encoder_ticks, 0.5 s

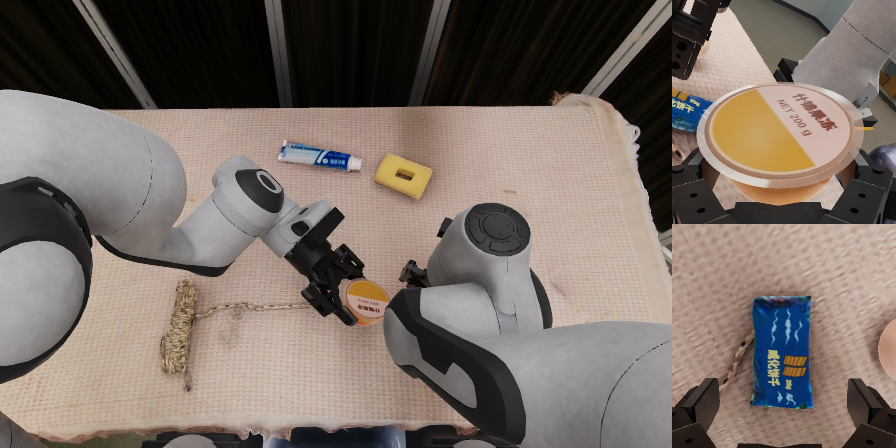R joints -1 -12 15 -170 7 157 -12, 310 -183 88, -2 -1 -100, -42 -91 2, 81. L joints 10 29 -26 -134 -51 108 77, 292 -46 102, -63 -70 -33, -74 43 52, 71. Camera 157 -12 828, 37 1 -93, 1 -100 -1
2038,1915,2219,115,2128,3834,1906,81,2156,2376,1756,526,1471,3279,2926,71

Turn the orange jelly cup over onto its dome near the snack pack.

2038,1922,2223,118,2125,3834,1911,81,2163,2429,1709,492,1484,3383,3327,31
